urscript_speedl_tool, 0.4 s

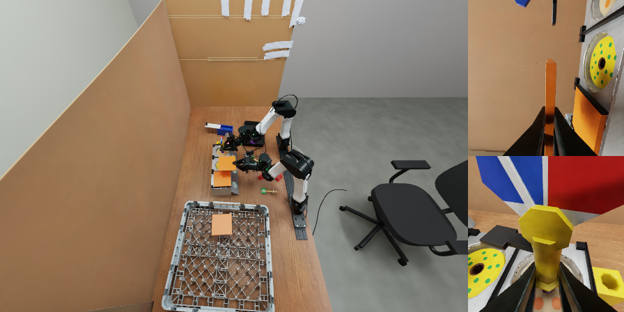R -71 915 774, -92 33 -19, -21 0 98, 23. L 5 876 612, -99 0 14, 0 100 0, 8. Camera 1060, 0 79 61, 100 0 0

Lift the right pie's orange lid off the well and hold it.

speedl(in_tool([0.111, 0.002, -0.039, 0.00, 0.26, 0.01]), a=5) # right
rq_move(255) # right
speedl(in_tool([0.000, 0.000, 0.000, 0.00, 0.00, 0.00]), a=5) # left
rq_move(255) # left
